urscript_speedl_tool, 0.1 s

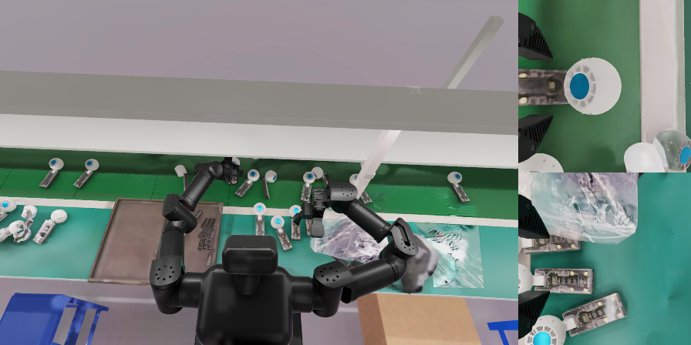R 237 1215 538, 0 100 9, -100 0 4, 61. L -113 1313 864, 1 89 45, 100 1 -4, 65. Camera 1342, 2 83 55, 100 -2 0

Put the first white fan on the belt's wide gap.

speedl(in_tool([0.000, 0.000, 0.000, 0.00, 0.00, 0.00]), a=5) # right
rq_move(109) # right
speedl(in_tool([-0.054, 0.019, -0.223, 0.09, 0.15, -0.08]), a=5) # left
rq_move(99) # left
